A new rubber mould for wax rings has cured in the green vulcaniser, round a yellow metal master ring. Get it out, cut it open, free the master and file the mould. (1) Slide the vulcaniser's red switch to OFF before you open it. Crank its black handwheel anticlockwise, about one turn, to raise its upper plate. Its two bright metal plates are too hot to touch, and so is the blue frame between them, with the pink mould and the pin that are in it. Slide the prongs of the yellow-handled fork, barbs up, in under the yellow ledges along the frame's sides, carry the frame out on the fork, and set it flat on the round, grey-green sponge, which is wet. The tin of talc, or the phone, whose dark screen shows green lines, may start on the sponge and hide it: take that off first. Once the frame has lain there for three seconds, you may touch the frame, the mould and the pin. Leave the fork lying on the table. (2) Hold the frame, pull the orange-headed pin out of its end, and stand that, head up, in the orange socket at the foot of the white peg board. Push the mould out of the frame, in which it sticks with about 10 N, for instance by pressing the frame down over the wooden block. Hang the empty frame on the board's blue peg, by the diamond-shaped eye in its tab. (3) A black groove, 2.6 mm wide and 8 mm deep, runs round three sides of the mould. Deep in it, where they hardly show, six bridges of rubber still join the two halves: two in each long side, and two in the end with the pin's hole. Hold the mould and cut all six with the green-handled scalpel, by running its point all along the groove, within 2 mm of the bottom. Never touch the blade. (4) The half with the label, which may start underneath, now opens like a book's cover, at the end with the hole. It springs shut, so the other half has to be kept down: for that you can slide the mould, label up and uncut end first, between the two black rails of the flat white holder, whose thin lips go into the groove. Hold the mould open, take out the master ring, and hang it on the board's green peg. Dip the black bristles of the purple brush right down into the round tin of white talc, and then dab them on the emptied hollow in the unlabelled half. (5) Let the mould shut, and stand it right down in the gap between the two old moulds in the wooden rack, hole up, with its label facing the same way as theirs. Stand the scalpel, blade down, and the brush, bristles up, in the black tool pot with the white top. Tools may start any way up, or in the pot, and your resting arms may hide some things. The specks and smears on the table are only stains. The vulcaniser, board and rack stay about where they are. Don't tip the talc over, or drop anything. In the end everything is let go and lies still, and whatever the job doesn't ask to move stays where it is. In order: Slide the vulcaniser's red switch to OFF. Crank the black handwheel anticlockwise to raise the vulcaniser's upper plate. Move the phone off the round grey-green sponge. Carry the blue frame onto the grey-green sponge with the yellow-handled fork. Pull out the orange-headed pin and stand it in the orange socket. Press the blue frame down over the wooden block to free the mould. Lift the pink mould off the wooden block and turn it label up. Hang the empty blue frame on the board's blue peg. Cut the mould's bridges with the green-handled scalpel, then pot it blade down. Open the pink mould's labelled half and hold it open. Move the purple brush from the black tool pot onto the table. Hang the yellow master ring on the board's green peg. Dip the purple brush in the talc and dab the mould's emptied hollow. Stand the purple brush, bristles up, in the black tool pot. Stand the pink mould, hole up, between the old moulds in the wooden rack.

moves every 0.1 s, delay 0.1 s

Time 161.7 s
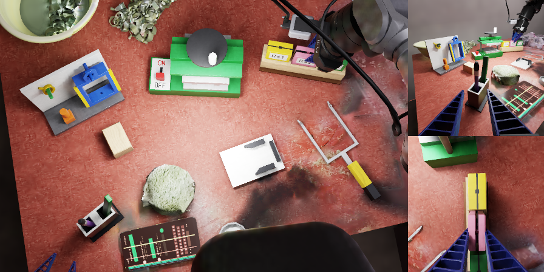C577 R555763356464593510519496598028e579672288 L432750249537506593593497463040e409680166

R500500500500500500519
hold
hold
hold
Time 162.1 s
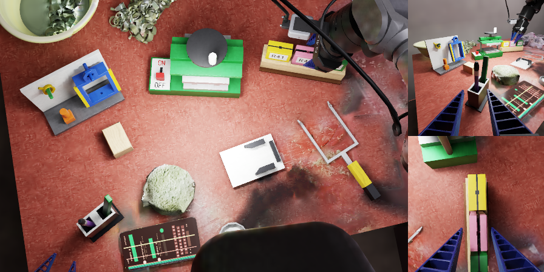C577 R554763356464593510519496598048e580671287 L432750249537506593593497463040e409680166

hold
R503492499
R506484498
R511470497
R513459495
R512465496
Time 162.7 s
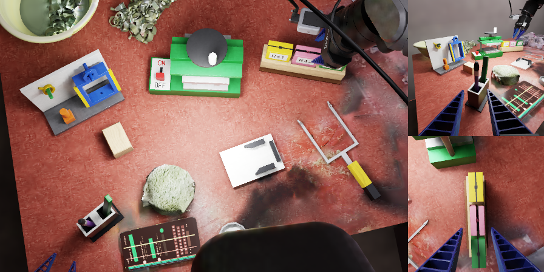C577 R559754355464593511521497598048e588666286 L432750249537506593593497463040e409680166

R506477496
R502490497
R500497499
R498500499
